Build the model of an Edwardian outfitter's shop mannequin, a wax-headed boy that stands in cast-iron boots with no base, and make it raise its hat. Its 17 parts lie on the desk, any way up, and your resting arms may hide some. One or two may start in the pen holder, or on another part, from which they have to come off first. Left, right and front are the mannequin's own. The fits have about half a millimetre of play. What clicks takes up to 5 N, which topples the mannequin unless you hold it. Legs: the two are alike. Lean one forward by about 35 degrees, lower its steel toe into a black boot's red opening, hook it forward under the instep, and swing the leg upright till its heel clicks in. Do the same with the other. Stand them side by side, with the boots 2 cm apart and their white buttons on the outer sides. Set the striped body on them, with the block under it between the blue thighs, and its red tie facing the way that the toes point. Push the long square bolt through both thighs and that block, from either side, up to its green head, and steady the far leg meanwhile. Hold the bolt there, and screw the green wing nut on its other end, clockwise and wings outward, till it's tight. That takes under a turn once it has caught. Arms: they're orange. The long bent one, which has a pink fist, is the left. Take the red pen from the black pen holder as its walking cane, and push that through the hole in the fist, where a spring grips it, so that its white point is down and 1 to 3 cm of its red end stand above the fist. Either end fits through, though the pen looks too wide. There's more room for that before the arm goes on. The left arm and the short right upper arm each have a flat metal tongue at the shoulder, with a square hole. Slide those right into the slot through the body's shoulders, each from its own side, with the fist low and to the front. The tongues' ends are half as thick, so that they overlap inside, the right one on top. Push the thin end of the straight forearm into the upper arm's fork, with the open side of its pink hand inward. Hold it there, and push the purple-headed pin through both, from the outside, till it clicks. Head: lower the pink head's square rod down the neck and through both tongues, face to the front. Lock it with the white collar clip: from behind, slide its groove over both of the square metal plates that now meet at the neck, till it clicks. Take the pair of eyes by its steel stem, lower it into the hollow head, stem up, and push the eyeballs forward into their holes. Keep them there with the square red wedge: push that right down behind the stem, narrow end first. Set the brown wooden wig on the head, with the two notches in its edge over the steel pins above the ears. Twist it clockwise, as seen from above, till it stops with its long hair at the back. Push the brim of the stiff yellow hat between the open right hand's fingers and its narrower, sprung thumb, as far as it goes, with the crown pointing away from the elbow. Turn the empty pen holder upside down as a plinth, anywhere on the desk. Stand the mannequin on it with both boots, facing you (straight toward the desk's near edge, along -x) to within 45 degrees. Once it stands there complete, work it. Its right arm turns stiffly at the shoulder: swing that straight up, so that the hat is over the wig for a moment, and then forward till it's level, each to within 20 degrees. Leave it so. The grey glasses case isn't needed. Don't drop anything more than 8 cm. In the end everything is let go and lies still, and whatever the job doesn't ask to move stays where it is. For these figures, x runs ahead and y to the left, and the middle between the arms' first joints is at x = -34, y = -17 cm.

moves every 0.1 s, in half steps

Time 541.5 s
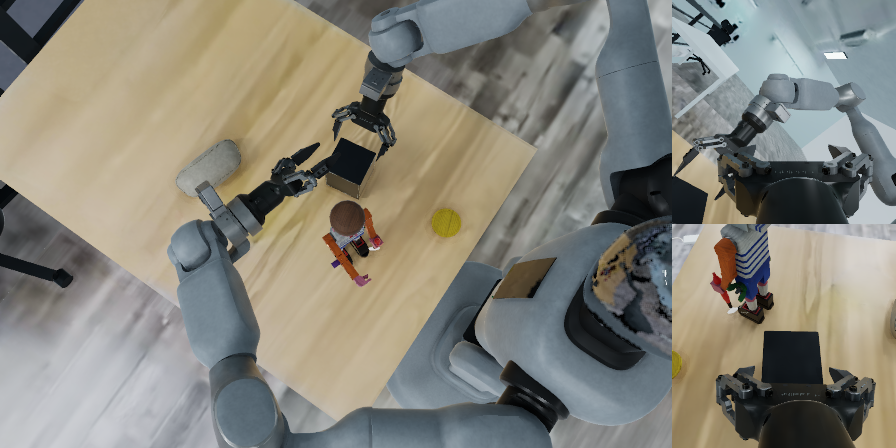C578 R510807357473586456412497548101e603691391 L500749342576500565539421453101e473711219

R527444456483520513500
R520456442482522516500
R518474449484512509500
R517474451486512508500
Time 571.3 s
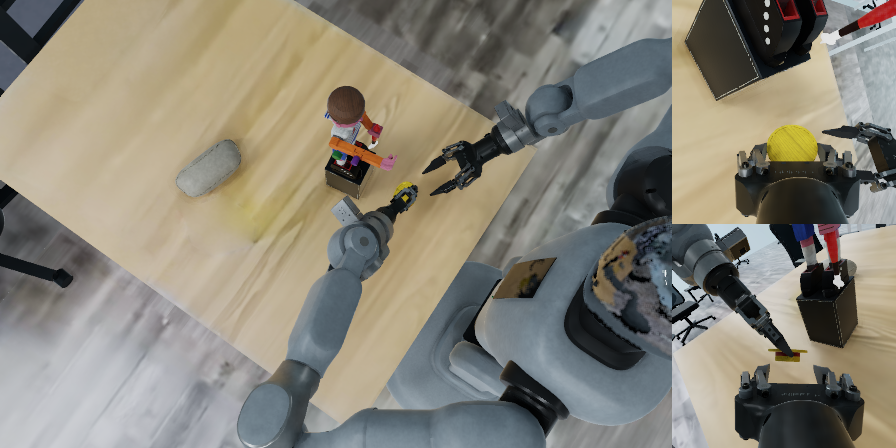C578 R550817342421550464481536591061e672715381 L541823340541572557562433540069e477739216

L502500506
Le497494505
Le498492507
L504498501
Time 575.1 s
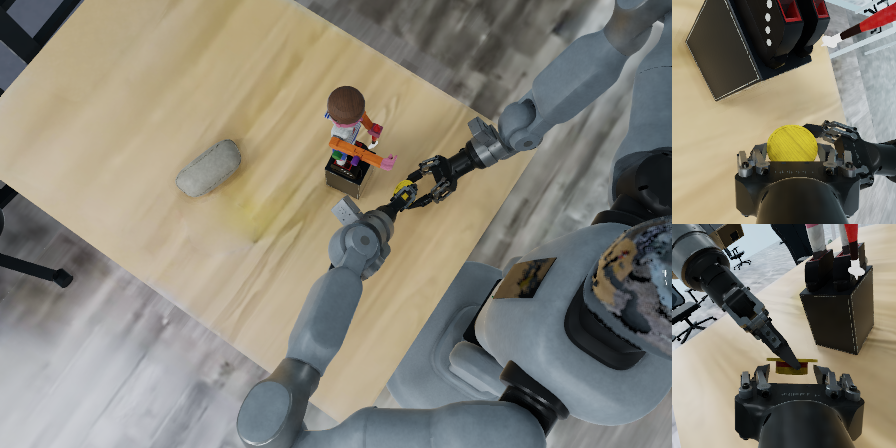C578 R538825336421549463480537591056e640714394 L541823340540572557562433541069e477738217

R498498501500500500460
R500498500500500500460
R500500500500500500460
R500500500500500500460
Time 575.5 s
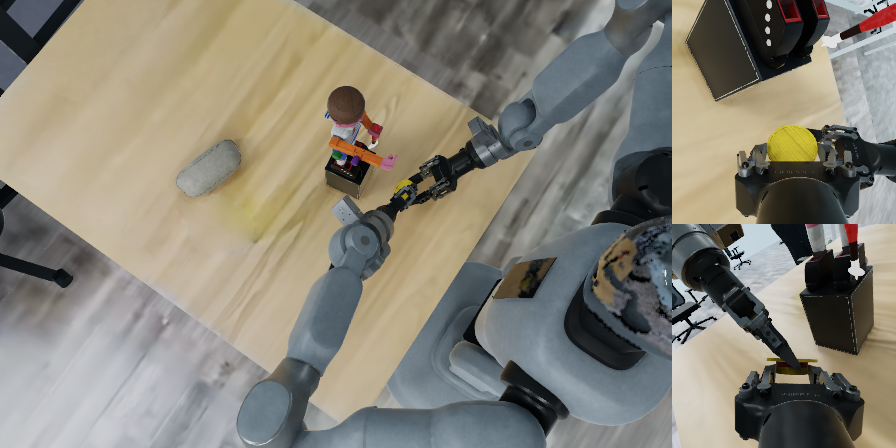C578 R538824337421549463480537591043e640713394 L541823340540572557562433541069e477738217

R500500500500500500460
hold
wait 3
L499500498500502500521
L499500498500502500521
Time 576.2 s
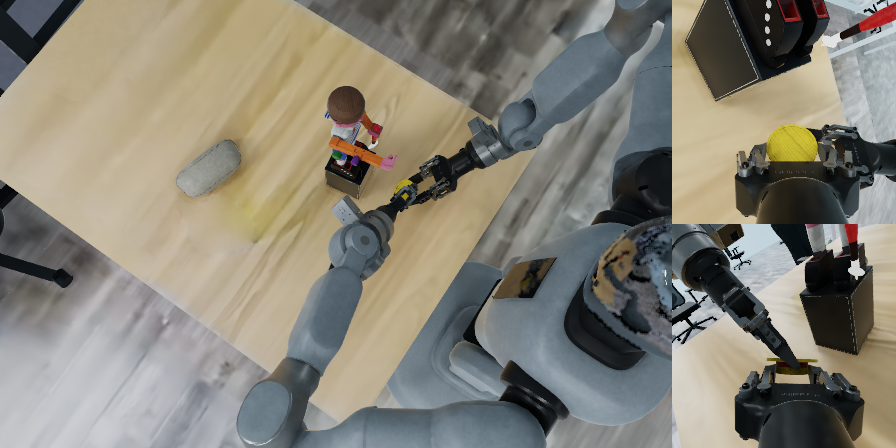C578 R538824337421549463480537591043e640713394 L541823340541571557562433541076e477738217

L500500500500500500518
L498500501498500501506
hold
hold
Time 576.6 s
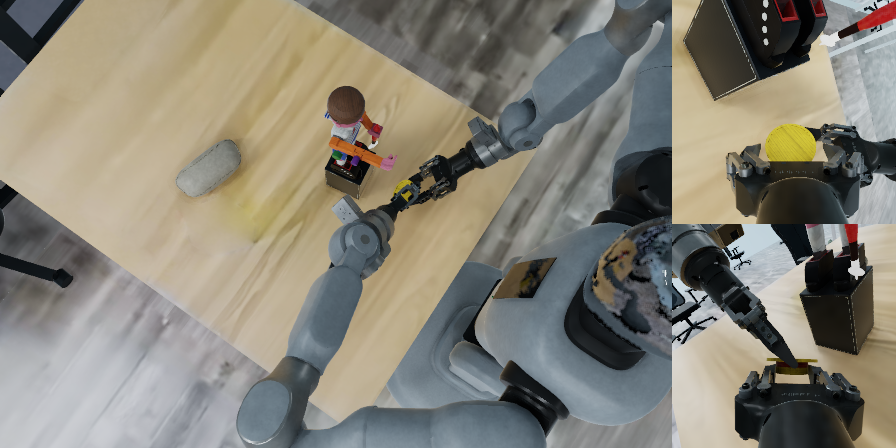C578 R538824337421549463480537591043e640713394 L541823340541572556562433541088e477738217

hold
L491488490
L484476480
L476458470505500503500
L475444466510504505500
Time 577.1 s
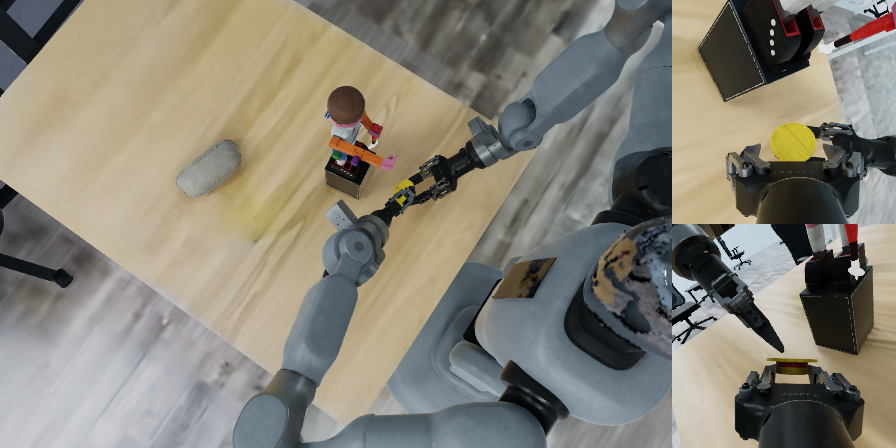C578 R538824337421549463480537591043e640713394 L537818336540572557563433540088e476734211

L483448470508506506500
L485446479516508512500
Re488496502 L487438485525514520500
R497458509487502491490e533470492 L487432485528516523500
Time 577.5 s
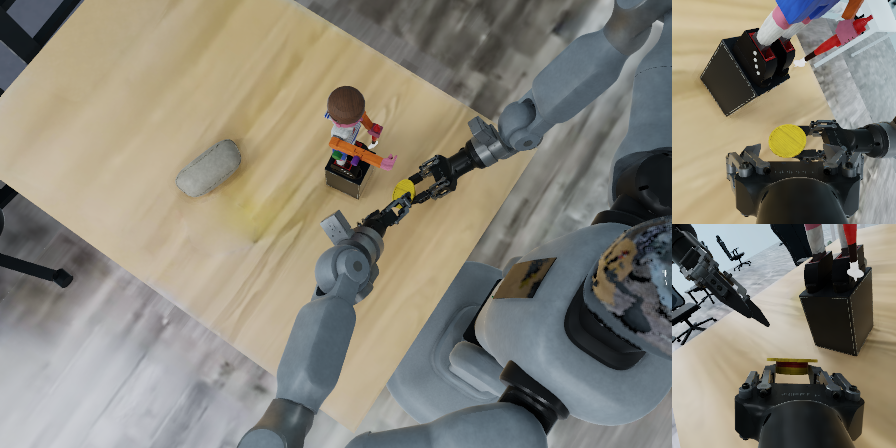C578 R538824337422550462481539590043e642712394 L532806332536568564573437526088e476729200

R497416518473502481490 L490430488530516522500
R487384525470506484490 L490432488529516520500
R487384525472506483490 L488432489527514521500
R489388524471504481490 L485432492528514523500
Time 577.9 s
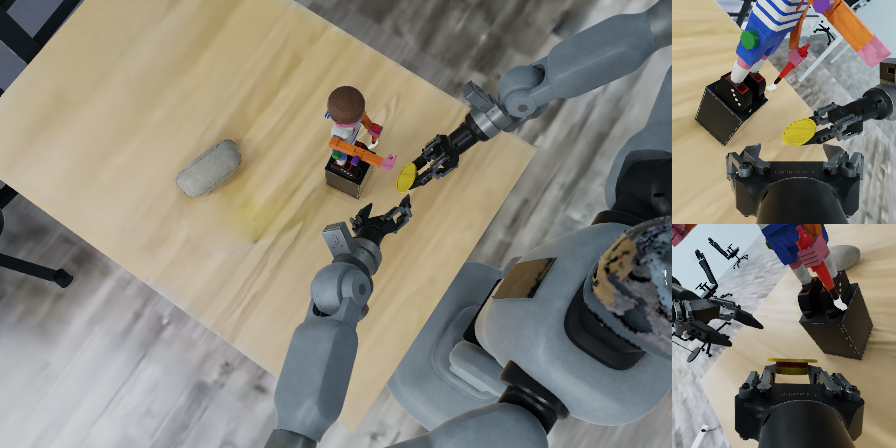C578 R538804341430553453492560580043e659707388 L529793329533560573585447505088e479724189

R487386527472504483490 L487430491530516522500
R487388527472504483490e551520474 L486432489530516522500
R486388529472506483490 L484432490530514522500
R486390531474506483490 L486432489527514521500
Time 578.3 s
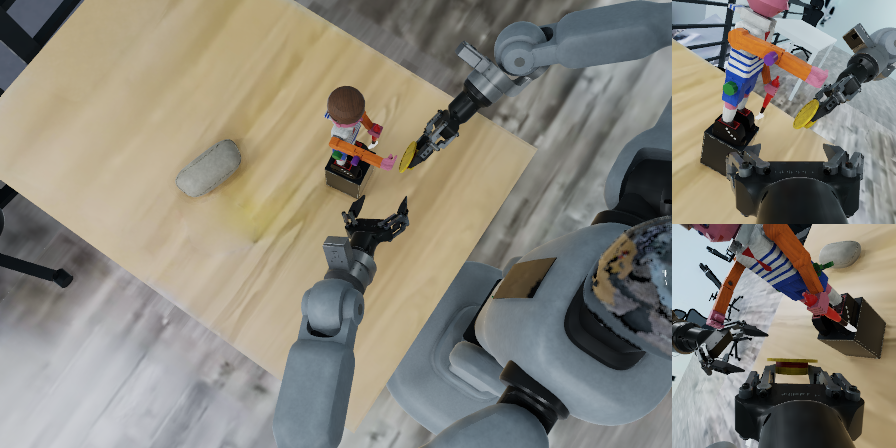C578 R537782345436551443504577564043e666706383 L526780327533549581592463485088e483721180

R488392531474504483490 L486432489528514523500e524500455
R488394531474504483490 L483432493530514522500e525504457
R496402535476504476490e375252475 L486434489529514520500
R496448520490502482490e398324468 L484444490525512520500
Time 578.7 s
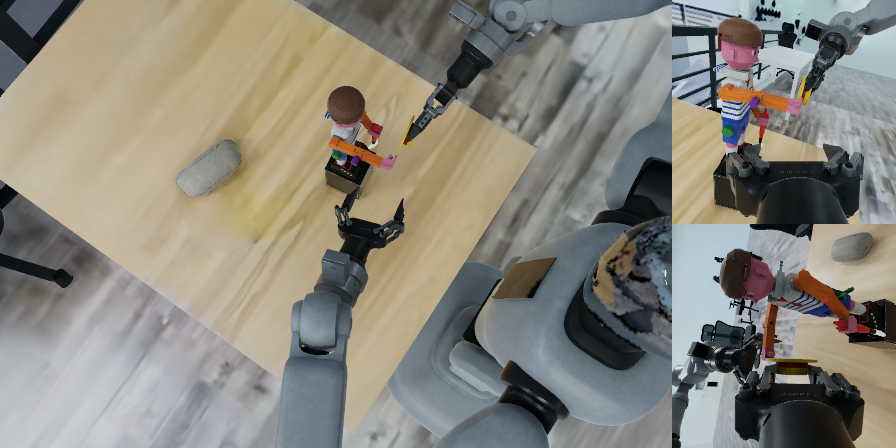C578 R534760348440546434515587547043e654679382 L523767325535538586594483469088e487720172

R496494501503502491490 L488456493519510515500
R499504484 L491464497514508512500
R499498482498500499490e458456485 L489470497511504509500
R497498490e447448483 L492476502511504507500
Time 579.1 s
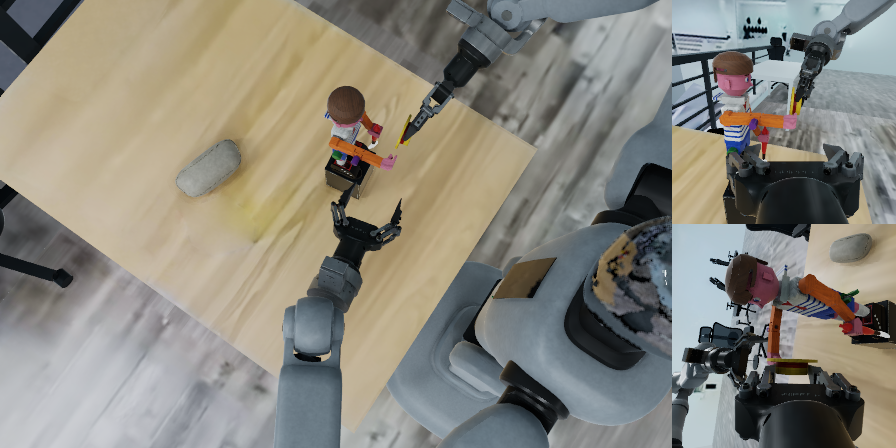C578 R532758347440546435517587546043e646668379 L522760324537532587593494463088e488719169

R504508499 L495482506509504508500
R504508501 L496486507508504506500
R502504499e459466483 L500484508507504504500
Re447456478 L498488507506502505500
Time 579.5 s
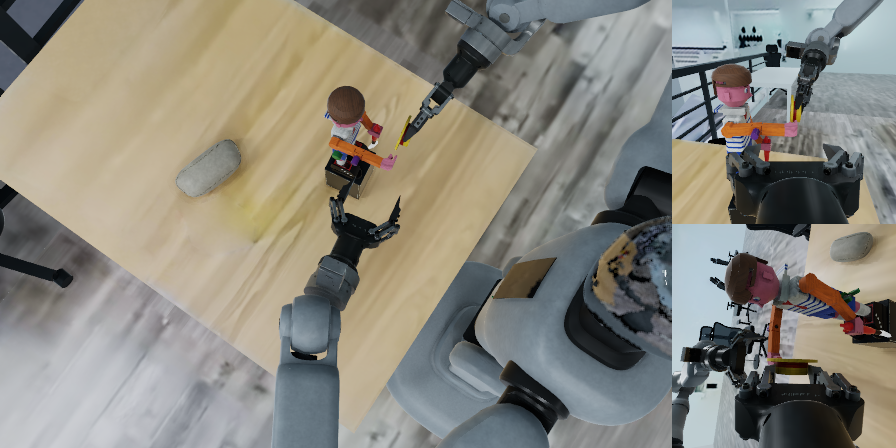C578 R532758346441546434517587546043e639662376 L521757326538529588592499461088e488719170

R506508500 L500486506506502507500
R504506501 L500486506506504505500
Re474482489 L501492504
Re474482489 L499496502
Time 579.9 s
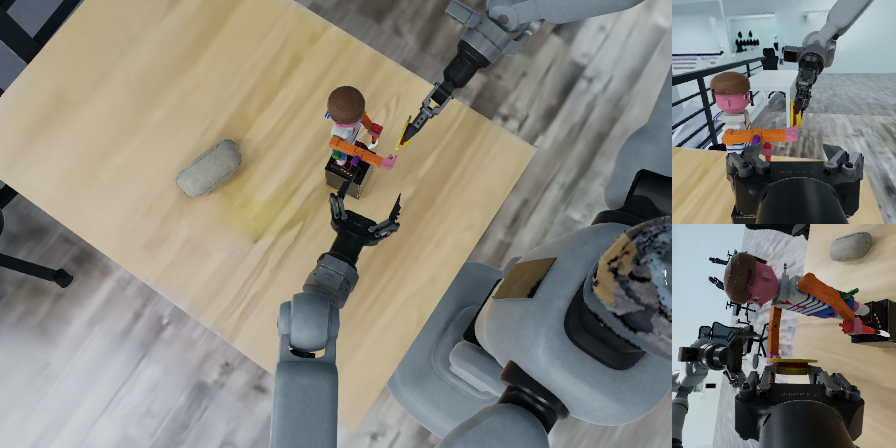C578 R532759346441547434517587546043e635658374 L521756326539528588591502459088e488719170

R504506501
hold
hold
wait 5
L500500500500500500460
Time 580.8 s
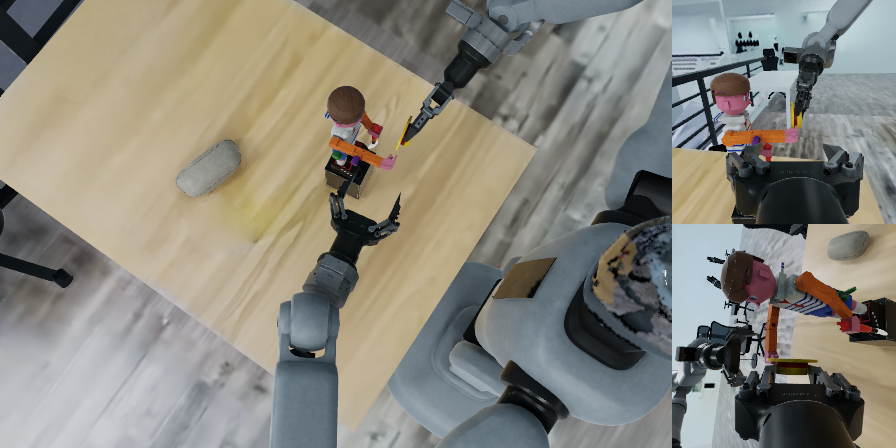C578 R533759347441547435518587546043e633657374 L521755326539528588591503459083e487719171

L500500500500500500460
L500500500500500500460
L500500500500500500460
L500500500500500500461
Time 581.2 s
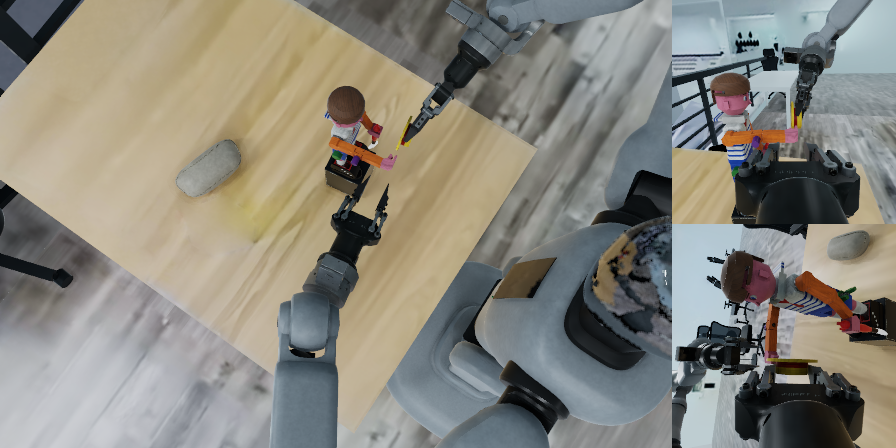C578 R533759347441547435518587546043e633657374 L521755326539528588591503459027e487719171

L500500500500500500474
L500500500500500500489
hold
hold
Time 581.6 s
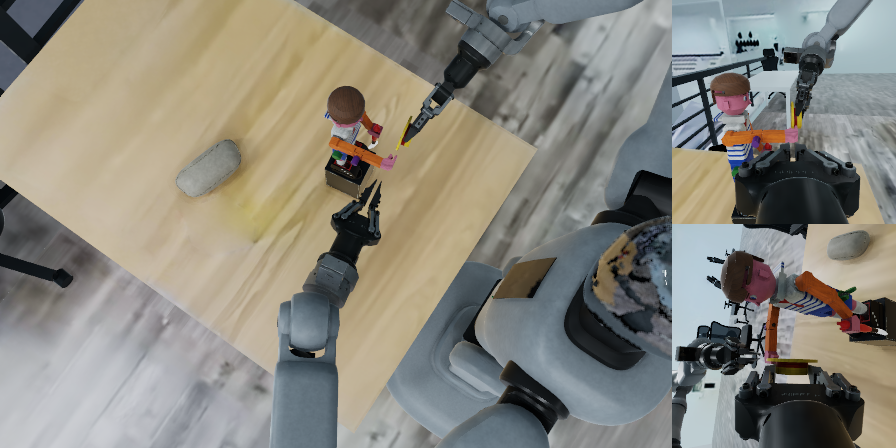C578 R533759347441547434518587546043e633657374 L521755326539528588591503459007e487719171

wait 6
L503504511
L508508520
L508510520
L507510515
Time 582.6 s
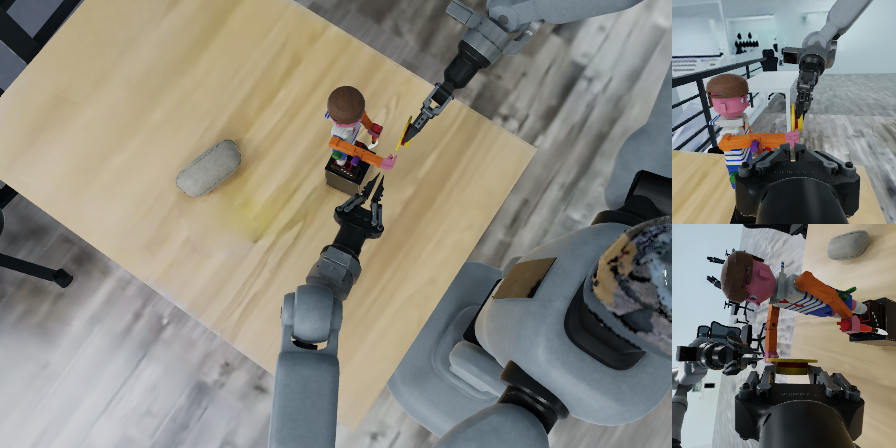C578 R533759347441547434518587546043e633657374 L523756330539527588591503459007e485720174

L505510511
L505508511
L503508510
L502508508
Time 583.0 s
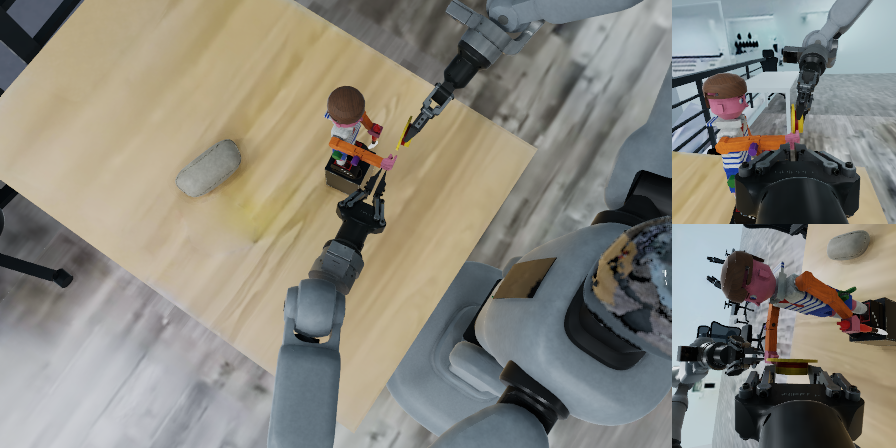C578 R533759347441547434518587546043e633657374 L524756332539527588591503459007e484721177

L503508510
L504508507
L502508501
L500506500
